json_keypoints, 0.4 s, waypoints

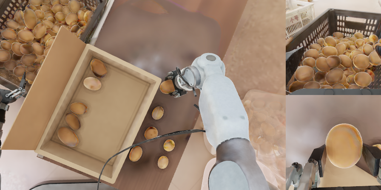R 487 -368 68, -10 16 -98, -95 -30 5, 51. L 543 207 103, 95 -16 -27, -16 -99 0, 101. Camera 437 -155 1000, 2 -12 -99, 0 -99 12
{"right": {"points": [498.5, -387.6, 185.7, 520.8, -357.6, 66.3, 453.0, -378.6, 69.5]}, "left": {"points": [429.0, 226.5, 135.5, 532.8, 147.5, 102.9, 552.8, 267.2, 102.4]}}

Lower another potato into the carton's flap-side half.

{"right": {"points": [455.7, -380.6, 307.3, 479.9, -359.7, 187.9, 420.9, -359.2, 190.7]}}
